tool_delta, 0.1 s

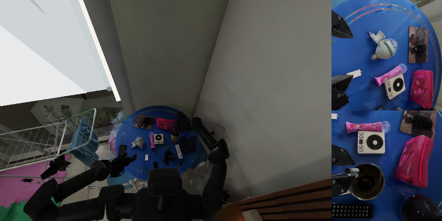R 113 1031 616, -19 94 27, 98 16 11, 20. L -257 1037 404, 15 76 63, 98 -5 -19, 69. Camera 1260, 2 76 65, 100 -2 0

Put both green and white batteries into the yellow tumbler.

R518509501486494490480 L498495496503500504501
